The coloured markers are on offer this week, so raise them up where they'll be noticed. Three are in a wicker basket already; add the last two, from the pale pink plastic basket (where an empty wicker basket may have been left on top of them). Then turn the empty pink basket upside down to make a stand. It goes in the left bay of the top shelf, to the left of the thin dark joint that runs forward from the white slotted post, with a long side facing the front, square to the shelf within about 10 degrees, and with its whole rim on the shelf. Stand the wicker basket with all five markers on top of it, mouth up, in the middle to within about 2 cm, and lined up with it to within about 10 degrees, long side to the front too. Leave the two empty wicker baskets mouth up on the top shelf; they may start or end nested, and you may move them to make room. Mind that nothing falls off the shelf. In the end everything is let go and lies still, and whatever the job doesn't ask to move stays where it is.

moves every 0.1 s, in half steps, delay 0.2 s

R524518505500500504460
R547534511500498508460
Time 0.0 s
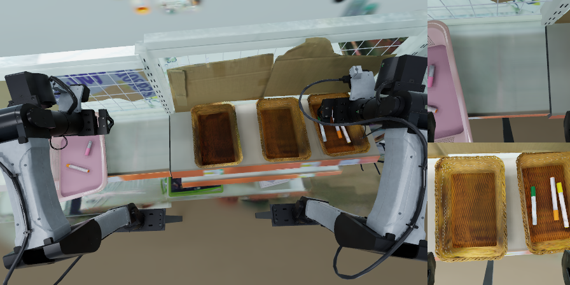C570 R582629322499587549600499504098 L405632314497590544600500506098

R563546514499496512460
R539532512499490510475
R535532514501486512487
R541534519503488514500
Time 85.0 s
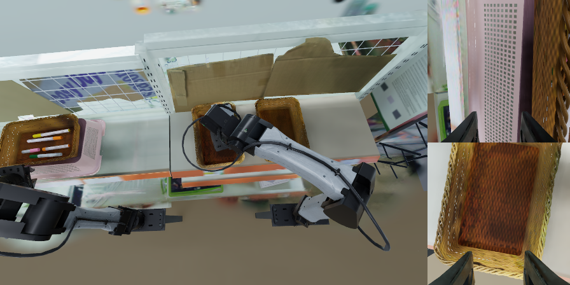C570 R501660315483590541594503533040 L324677285475587542489455589034

L501502514
L503504518
L501504510
L502504506
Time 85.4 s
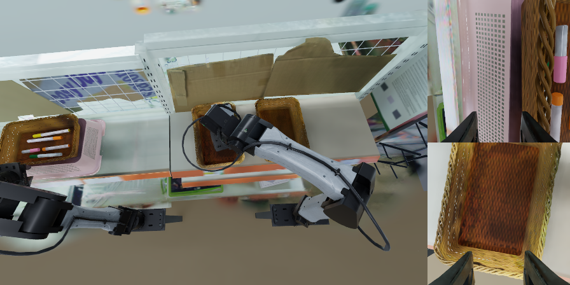C570 R501660315483590541594503533040 L323677287475587542491455589034

L499504510
L499504514
L499504514
L500502508
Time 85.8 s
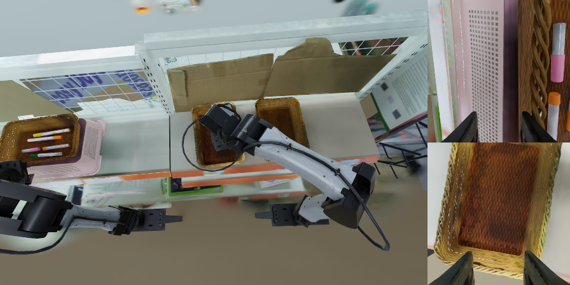C570 R501660315483590541594503533040 L323677289476588542490455589034

hold
hold
L496500498
L496500498
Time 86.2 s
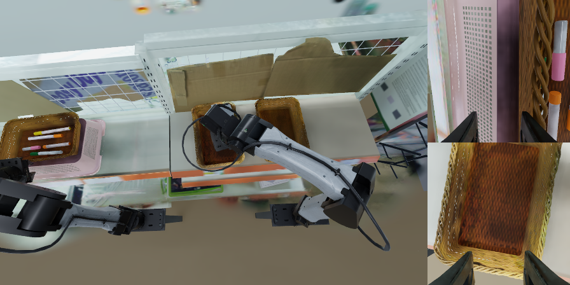C570 R501660315483590541594503533040 L324677290477588542490455589034

hold
hold
hold
hold
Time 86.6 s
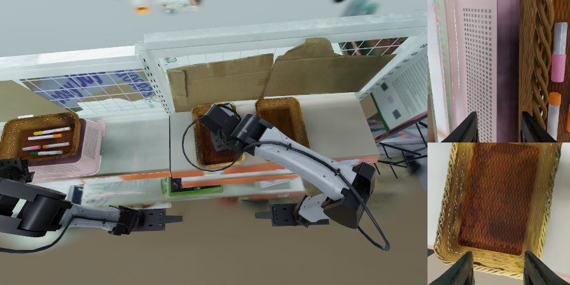C570 R501660315483590541594503533040 L323677290476588542490455589034

L504476466
L506452436
L504414434
L496378442503502510500
L496354462507506514500
L498350468507508516500
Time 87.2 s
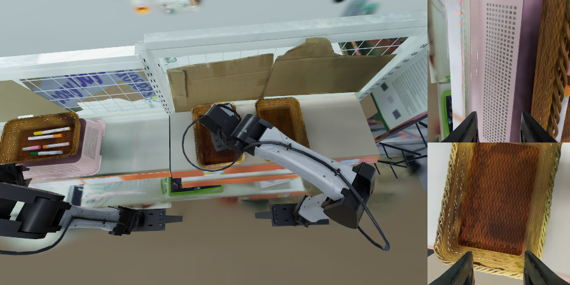C570 R501660315483590541594503533040 L325670282481590538484459590034

L499394478507506514500
L499442486505506512500
L509480491504504504500
L511486491
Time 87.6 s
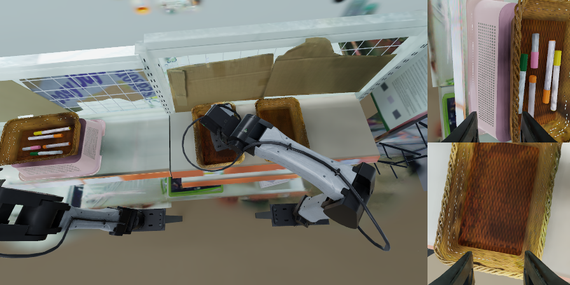C570 R501660315483590541594503533040 L323653279477589540488456589034

L509486491
L509486491
L508486493
L508486496
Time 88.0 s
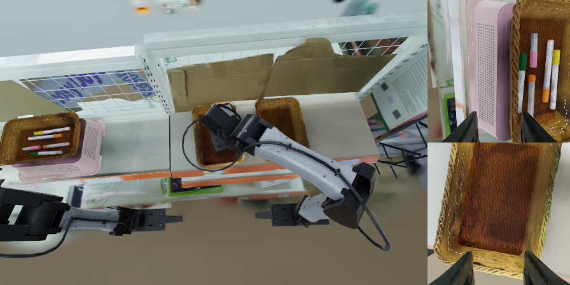C570 R501660315483590541594503533040 L323653278477588541488456589034

L506490498
L504496498
L502504498
L502506500
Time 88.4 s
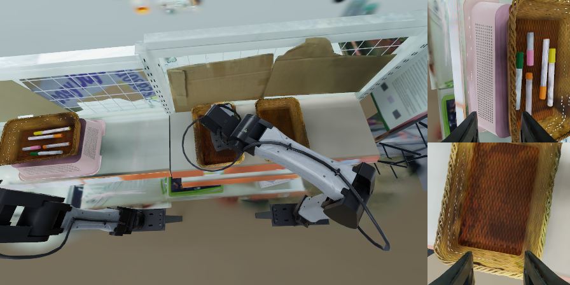C570 R501660315483590541594503533040 L324650278476587542490455589034

L502506500
L502506500
L502506500
L502506500
L502504500
L500504500
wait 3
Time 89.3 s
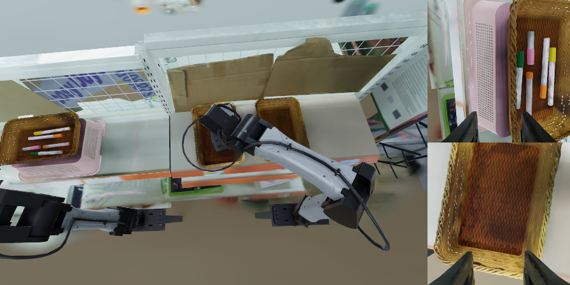C570 R501660315483590541594503533040 L324651278476588542490455589034

hold
hold
hold
hold
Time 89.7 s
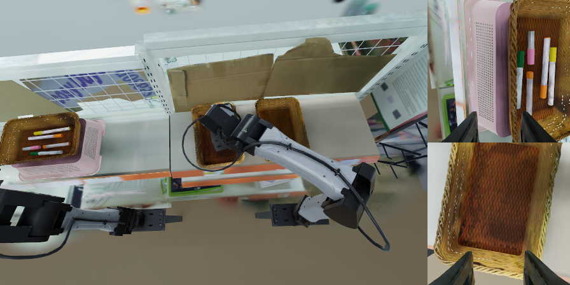C570 R501660315483590541594503533040 L324651278476588542490455589034

hold
hold
hold
hold
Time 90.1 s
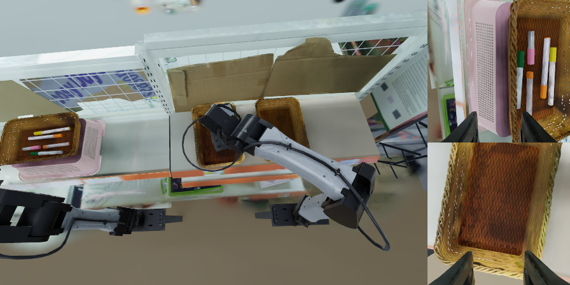C570 R501660315483590541594503533040 L324651278476588542490455589034

hold
hold
hold
hold
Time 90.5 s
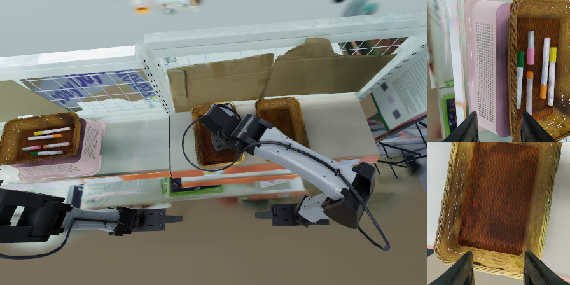C570 R501660315483590541594503533040 L324651278476588542490455589034

done
